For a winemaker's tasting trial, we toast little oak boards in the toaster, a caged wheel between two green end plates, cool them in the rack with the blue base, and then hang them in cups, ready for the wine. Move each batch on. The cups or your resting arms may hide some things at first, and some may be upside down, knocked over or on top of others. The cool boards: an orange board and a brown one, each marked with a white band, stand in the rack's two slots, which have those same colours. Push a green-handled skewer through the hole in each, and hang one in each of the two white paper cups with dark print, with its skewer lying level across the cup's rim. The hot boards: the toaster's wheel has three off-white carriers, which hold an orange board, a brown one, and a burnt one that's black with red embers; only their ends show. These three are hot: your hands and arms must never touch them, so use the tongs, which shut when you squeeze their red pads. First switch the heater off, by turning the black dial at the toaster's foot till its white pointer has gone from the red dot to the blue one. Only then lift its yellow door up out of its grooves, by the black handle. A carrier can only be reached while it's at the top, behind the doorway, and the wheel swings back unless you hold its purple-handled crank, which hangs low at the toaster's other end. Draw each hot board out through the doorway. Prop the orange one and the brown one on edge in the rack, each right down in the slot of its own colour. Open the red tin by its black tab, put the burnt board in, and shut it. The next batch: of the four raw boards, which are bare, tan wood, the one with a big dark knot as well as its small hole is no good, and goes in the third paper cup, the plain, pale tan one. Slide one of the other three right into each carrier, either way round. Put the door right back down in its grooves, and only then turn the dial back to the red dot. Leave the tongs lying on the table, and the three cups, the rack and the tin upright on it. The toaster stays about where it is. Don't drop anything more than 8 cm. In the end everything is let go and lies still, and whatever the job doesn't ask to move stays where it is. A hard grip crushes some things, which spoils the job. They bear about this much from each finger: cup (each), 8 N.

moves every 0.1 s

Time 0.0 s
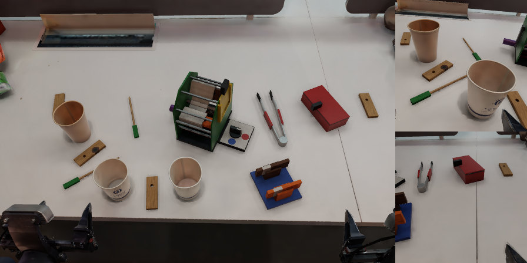C555 R576654307494526596600507505088 L433651313510524597599493491088

R499499508499500498500 L497496506498500500500
R498498516498500495500 L494493513495499500500
R498490528499500491487 L491482523494499500491
R498483537501499488487 L489475531494499501491
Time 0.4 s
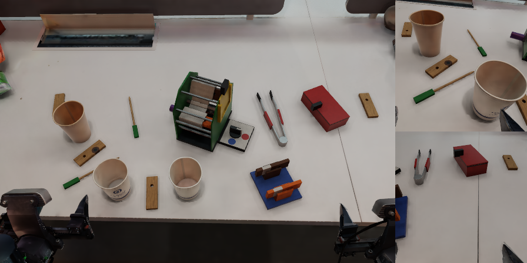C555 R575657311494534594600503505083 L431651317509533594599492493084

R498481537503499488493 L489476531495499501495
R497482537502499488490 L488481531494499501494
R497484537501499488491 L486485532492498501494
R497486538500499488495 L485485534492498501500
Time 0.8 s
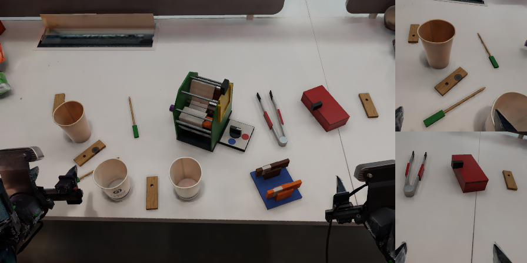C555 R574653327497538592599487508067 L426644331506545589600492498074

R499490525500499491500 L491491522495499501500
R499492518500500493495 L491495522494500500494
R499494516500500494495 L488497528492499500494
R499494518499499493500 L485494534491498501500
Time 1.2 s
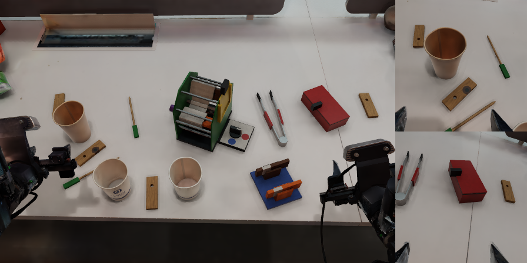C555 R574651333499540592597480510063 L422643340504553585600492500069

R500494513500499495500 L490496522494499501500
R500495509500500496500 L488498521494499501500
R500497508500500496500 L485500527492498501500
R500497510500500496500 L483499533492498501500
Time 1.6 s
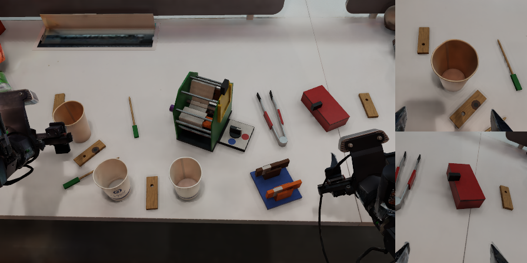C555 R573650338500541591596475511063 L418642351503561579600493502068

R500497507 L489499521494499501500
R499499514499499495492 L488500521493499501492
R497502523498499492492 L486499527492498501492
R497504528497498490495 L483500533491497501495
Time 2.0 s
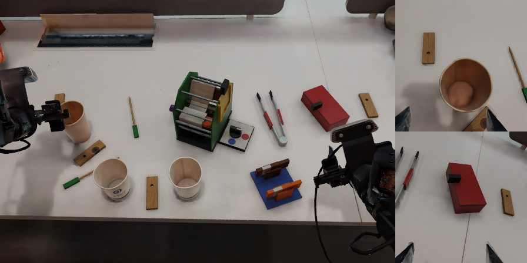C555 R573652343501544590595470513056 L414642362502568574600493504061

R498501519499499492500 L488501520493498501500
R499502520499499492494 L488504519493498501495
R498505525499498491495 L486507525491498501495
R497507529498498490500 L483509531490498501500
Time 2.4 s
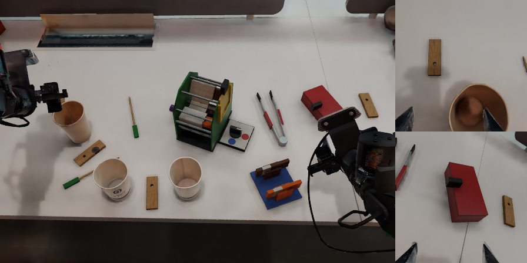C555 R572655351504548588591462517050 L410644373499574567600494507056

R498503520499498493500 L488507518492498501500
R499500512500499495500 L489511515493498501495
R500500509500499496500 L488515521492498501495
R500501510500500496500 L486520526490498501500
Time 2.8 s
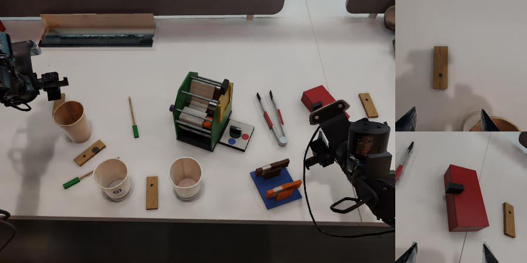C555 R572657357505550587587456520050 L406648383497580559599496510051

R500499507500500497500 L490515514492498501500
R499500511500500496495 L490516511492498501495
R498502515499499494495 L489519517492498500495
R498505515498499494500 L489524518491498500500
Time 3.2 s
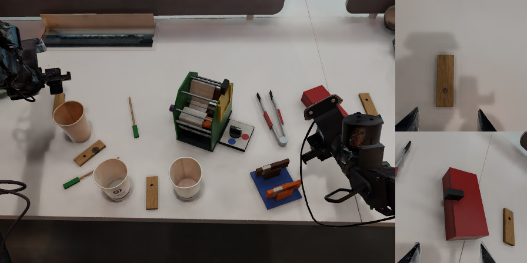C555 R571658362507551586585452522046 L402658393496587550599498512047

R498506519498498493493 L492520509492498500500
R498507521497498492494 L494509504495498501500
R499507520497498492500 L495502503497499501500
R499505516498498493500 L496502502
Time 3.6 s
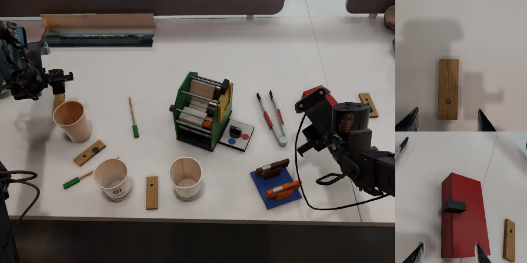C555 R571662370508553584580446527040 L400662396495589545599499513047

R499504513498499494500 L497504500
R500502508499499496500 L497502500498499500500
R500501506499499496500 L497499500
R500501507499499496500 L498498498
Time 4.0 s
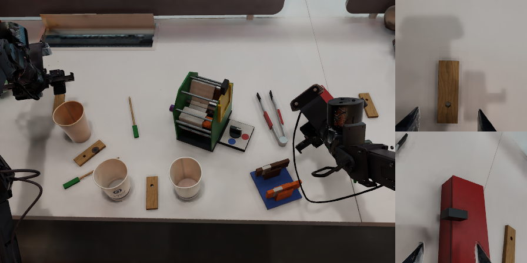C555 R570663373509555583577443529040 L400664396495590543599499513047

R499501508499500497500 L498498497
R499501508499500497500 L498498498
R499501507499500497500 L498498498
R500500505499500497500 L499498499
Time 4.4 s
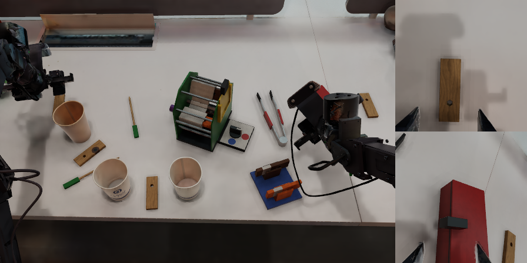C555 R570664375510556582575442530040 L400664396495590542599499514047

R500500503 L500498500
L500498500
L500498500
R500498501 L500498500
R500497501 L500498501
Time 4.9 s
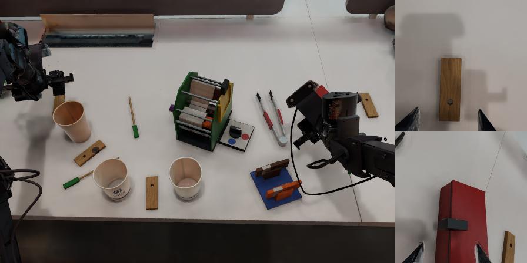C555 R570664376511556582574441531040 L399664396495591542599499514047

hold
hold
hold
hold
R501503505 L500507502
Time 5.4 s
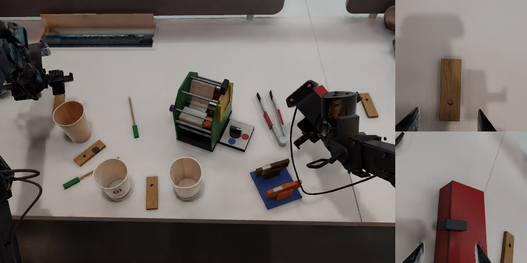C555 R570664376511556582574440531040 L399664396495590542599499514047

R502507510 L498513504
R503511515 L497523507
R503510517 L496532509500501501500
R502508518501498501500 L497533507
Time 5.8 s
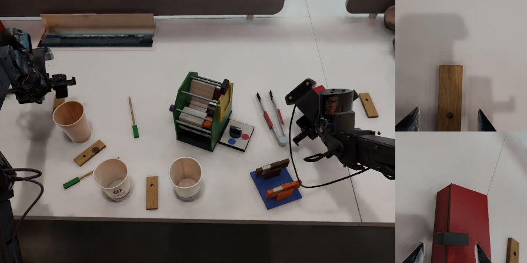C555 R571668381512557581574440531040 L399670398494590543599499514047

R502507517501498502500 L498527506
R504495512499499507500 L498519505
R505485507496499512500 L498516503
R505483503495500513500 L499513501
